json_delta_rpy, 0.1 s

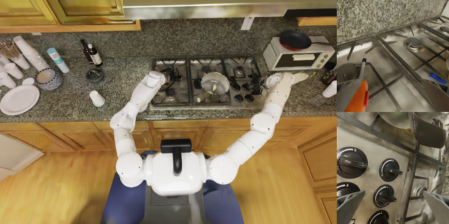R 605 -526 117, 55 22 -81, 77 23 59, 85. L 706 -30 121, 65 -52 -56, -58 -81 7, 84. Camera -160 18 1092, 49 1 -87, 0 -100 -2

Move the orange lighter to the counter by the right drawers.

{"left": {"position": {"x": 3.9, "y": 13.6, "z": -2.9}, "rotation": {"roll": 1.5, "pitch": 0.6, "yaw": 1.5}}}
